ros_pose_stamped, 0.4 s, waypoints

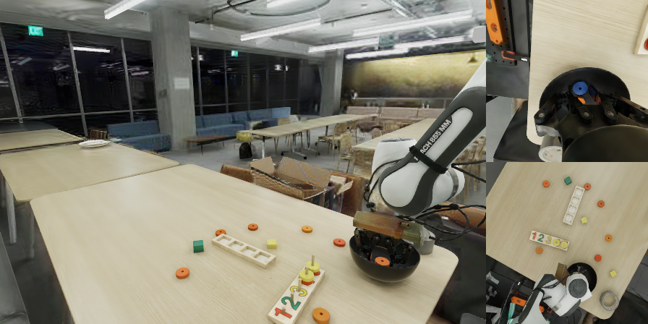R 385 -131 25, 0 0 -100, 99 17 0, 44. Camera 198 563 485, 68 -68 -26, -71 -70 -2
pose: {position: {x: 0.3854, y: -0.1314, z: 0.0252}, orientation: {x: 0.644, y: 0.765, z: -0.002, w: 0.000}}
gripper: {position: 0.0444}

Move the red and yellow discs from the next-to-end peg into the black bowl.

pose: {position: {x: 0.4043, y: -0.1050, z: 0.0981}, orientation: {x: 0.647, y: 0.762, z: -0.002, w: 0.001}}
gripper: {position: 0.0520}
